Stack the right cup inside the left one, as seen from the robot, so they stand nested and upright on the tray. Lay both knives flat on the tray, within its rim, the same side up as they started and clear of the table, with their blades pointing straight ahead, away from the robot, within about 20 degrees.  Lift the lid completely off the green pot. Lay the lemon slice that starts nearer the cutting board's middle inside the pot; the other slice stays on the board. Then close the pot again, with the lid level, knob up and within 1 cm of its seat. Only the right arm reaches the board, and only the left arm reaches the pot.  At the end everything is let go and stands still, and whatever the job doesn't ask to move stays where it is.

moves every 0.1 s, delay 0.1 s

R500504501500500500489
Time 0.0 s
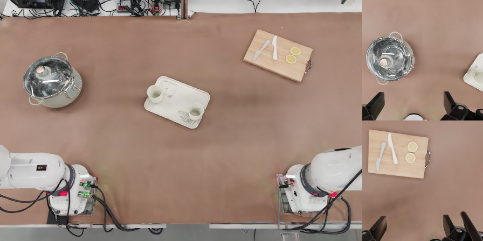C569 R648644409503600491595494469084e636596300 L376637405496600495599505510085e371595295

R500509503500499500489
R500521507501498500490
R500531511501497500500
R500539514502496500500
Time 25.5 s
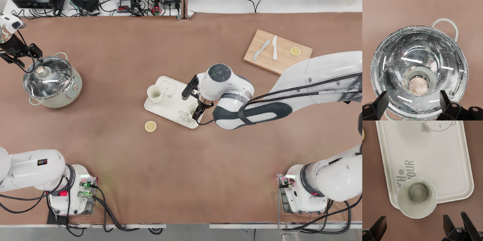C569 R520734351491599506554500584084e609600300 L330707396499600500597501526075e364594291

hold
hold
R499504500 L501504500
R498507500 L502508499
R497514501 L503515499
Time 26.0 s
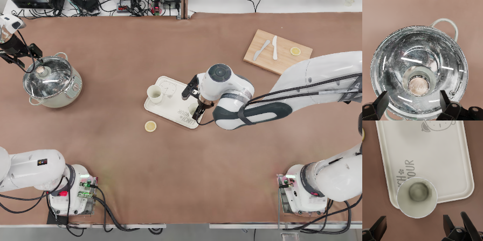C569 R520734351491599506554500584084e609600300 L330707395499600500597501526075e364594291

R496520503 L504522499
R493526504 L503526500
R491530506 L503528502
R490527505 L502522503
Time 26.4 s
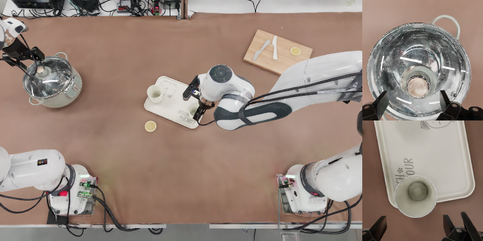C569 R521736351491599506554500584084e609601301 L330711394499600501597501526075e364594292

R486525506 L501521504
R483521508 L501519505
R482517509 L501516504
R481515510 L501515504
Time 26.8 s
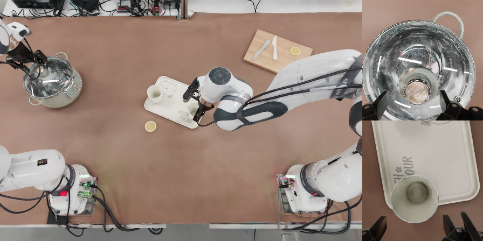C569 R521741351491599505553501585084e607603304 L330716394499600500597501526075e363595294

R481514510 L501513504
R481513510 L501512504
R481513510 L501513504
R481513510 L502514504
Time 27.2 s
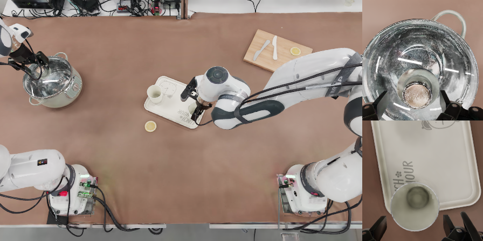C569 R518741353490599505553501585084e606604306 L330718394499600500597501526075e363595295

R483513509 L502512503
R486513507 L502510503
R489512506 L501508504
R491512505 L501507504
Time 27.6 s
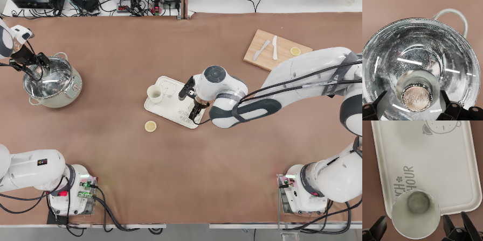C569 R516742354489599505553501585084e605605307 L330720394499600500597501526075e363595296

R492511505 L501506504
R492511505 L501507504
R492511505 L501507504
R492511505 L501507504
R492511505 L501507504
R493511504 L501507504
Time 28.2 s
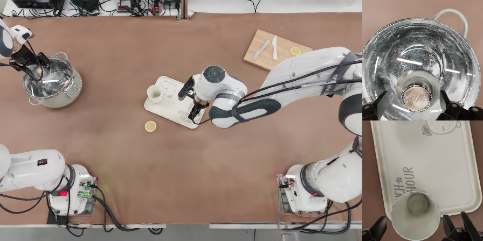C569 R515742354489599506553501585084e604605308 L330720394499600500597501526075e363595296

R494509503 L501506503
R497505502 L501504503
L500501503
R501498500 L500499503
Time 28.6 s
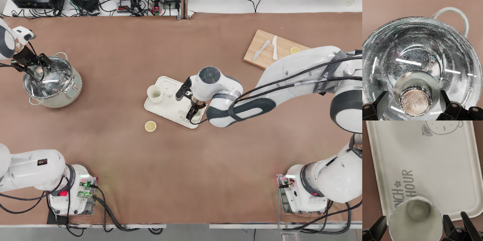C569 R513745355491599505554501584084e602608310 L331722395499600500597501526075e363596297

R502496499 L500498503
R502496499 L500498503
R503496499 L500498503
R503496499 L500498503
R503496499 L500498502
R503496499
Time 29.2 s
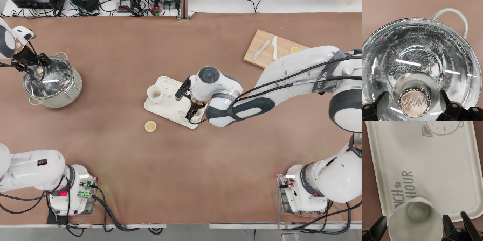C569 R513746355491599505554501584084e601608311 L331722395499600500597501526075e363596298

R503496499
R503496499
R503496499
R503496499
R503496499
R503496499
R503496499500500500460 L500500499499500500460
R503497499500500500460 L500500499499500500460
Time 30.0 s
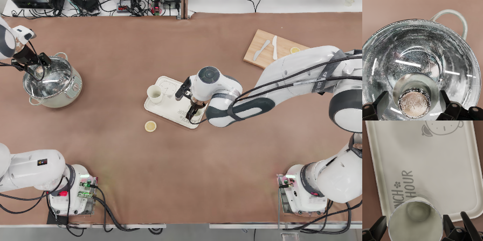C569 R513745355491599505554500584084e602608311 L331722395499600500597501526075e363596298

R502498499500500500460 L499500499500500500460
R502499498500500500460 L499500499500500500460
R502499498500500500460 L499500499500500500460
R502499498500500500460 L499500499500500500460
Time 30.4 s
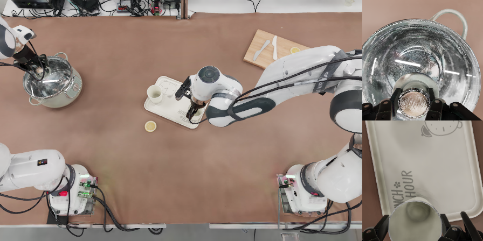C569 R513745355491599506554500584077e602608310 L331722395499600500597501526042e363596298

R502499498 L499500499500500500460
R502499498 L499500499500500500460
R502499498
R502499498
R502500498
hold
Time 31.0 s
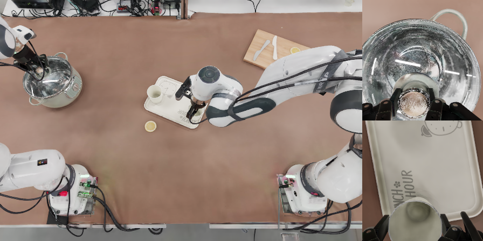C569 R514745355491599506554500584077e602608310 L331722395499600500597501526042e363596298

R501494499 L499493499
R501488499 L499487499
R496472501 L502472501
R491458503 L505456504
